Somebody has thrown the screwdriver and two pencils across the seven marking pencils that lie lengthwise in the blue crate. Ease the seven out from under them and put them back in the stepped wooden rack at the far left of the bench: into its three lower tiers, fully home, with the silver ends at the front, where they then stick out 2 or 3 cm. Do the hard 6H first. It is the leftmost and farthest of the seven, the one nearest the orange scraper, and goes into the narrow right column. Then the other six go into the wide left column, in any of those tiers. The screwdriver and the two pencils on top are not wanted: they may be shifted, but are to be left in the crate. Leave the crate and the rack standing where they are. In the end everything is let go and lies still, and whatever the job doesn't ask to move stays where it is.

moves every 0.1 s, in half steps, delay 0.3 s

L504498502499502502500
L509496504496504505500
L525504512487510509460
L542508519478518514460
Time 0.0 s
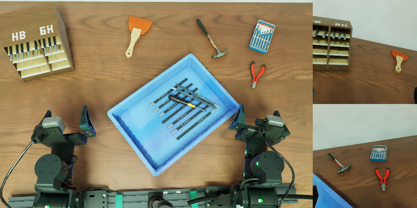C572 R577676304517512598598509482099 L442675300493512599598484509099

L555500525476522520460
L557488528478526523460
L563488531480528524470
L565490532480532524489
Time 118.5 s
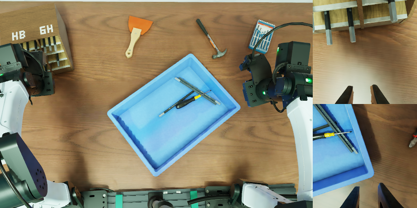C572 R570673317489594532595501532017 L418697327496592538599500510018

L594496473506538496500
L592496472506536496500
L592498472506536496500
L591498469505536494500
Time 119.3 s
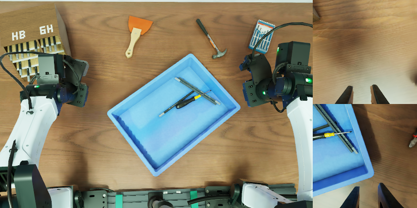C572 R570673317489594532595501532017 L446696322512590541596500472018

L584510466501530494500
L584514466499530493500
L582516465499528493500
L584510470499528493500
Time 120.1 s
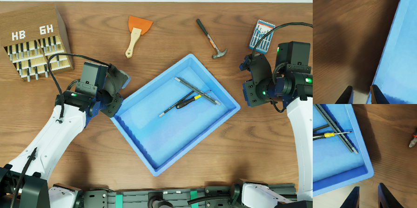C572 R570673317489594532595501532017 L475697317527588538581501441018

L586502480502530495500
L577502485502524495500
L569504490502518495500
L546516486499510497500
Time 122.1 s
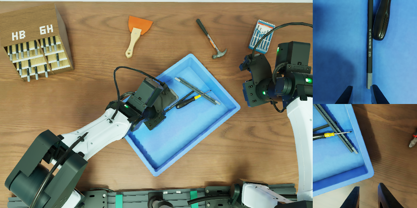C572 R570673317489594531595501532017 L509708311541585532561500421018

L491516485
L491514487
L491512487
L491512487
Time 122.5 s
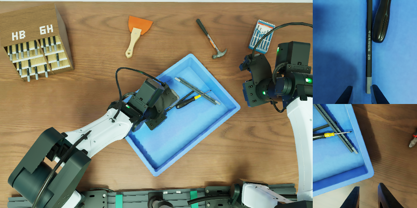C572 R570673317489594531595501532017 L509709311542585532561500420018

L491512487
L492510490
L494506493
L497502497
hold
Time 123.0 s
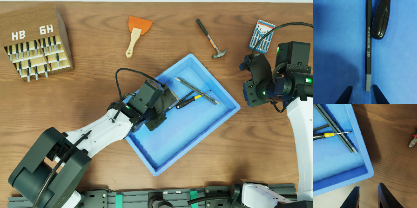C572 R570673317489594531595501532017 L509710310541586531561500420018

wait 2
L501502498
L501504498
L505516498
L508524502
L508534502
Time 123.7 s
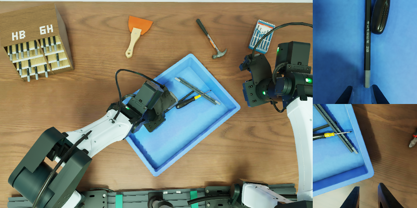C572 R570673317489594531595501532017 L508711309540587530561499421018

L504538502
L498536499
L495534496
L495522496
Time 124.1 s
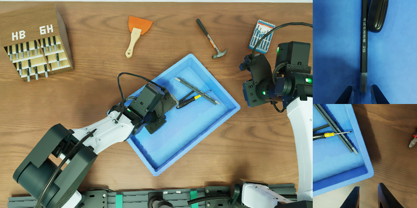C572 R570673317489594531595501532017 L509715309541586530560499420018

L497516497
L496516498499498502482
L496516498499498502482
L499516493497500501494
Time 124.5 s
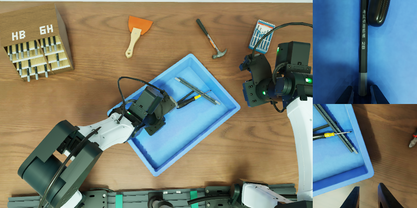C572 R570673317489594531595501532017 L509718308541586530561499420018

L499516493497500501494
L499516493497500501494
L510490507501500498494
L521464521504502495494
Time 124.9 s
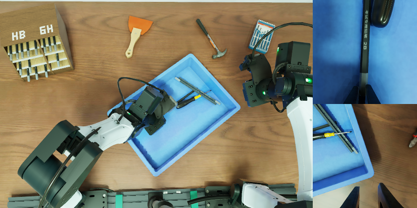C572 R570673317489594531595501532017 L508718309540586532561501421007

L524450524503502499494
L527438528502502501494
L529426529496500509494
L530418531492500518494
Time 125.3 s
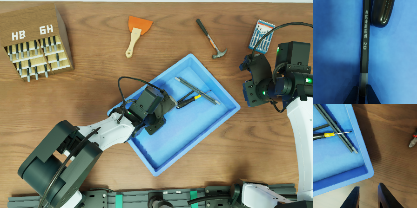C572 R570673317489594531595501532017 L508718309539587531562500421007

L521414525489500524494
L513420524487500525494
L485442504491500520494
L468462492497502512494
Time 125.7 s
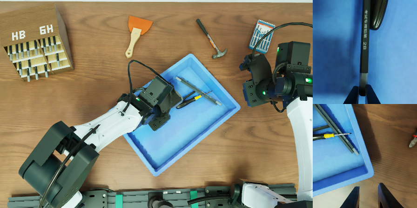C572 R570673317489594531595501532017 L509709308529594520561498421007

L466474489501502507494
L461474480504502500494
L451482469504504495494
L438486463504502495494
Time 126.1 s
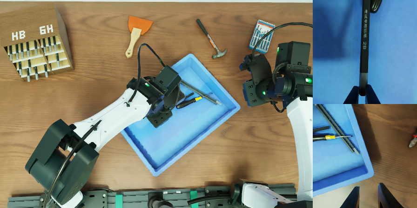C572 R570673317489594531595501532017 L506703305515598509561498421007

L437486465507502494494
L440480464508504493494
L441474464509504491494
L452452471515504481494
